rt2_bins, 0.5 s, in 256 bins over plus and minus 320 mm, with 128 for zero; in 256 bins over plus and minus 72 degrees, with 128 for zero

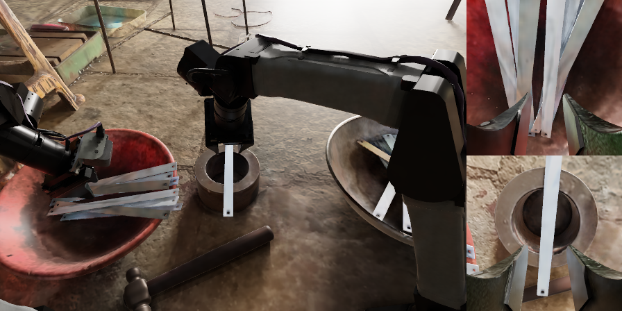R 351 2 156, 51 3 -86, -3 -100 -5, 44. L 293 295 133, 14 -51 -85, -99 1 -16, 36. Camera -86 20 576, 70 -5 -72, -10 -99 -3

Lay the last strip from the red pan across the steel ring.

0 133 128 115 125 132 123 123 130 125 117 127 137 124 147
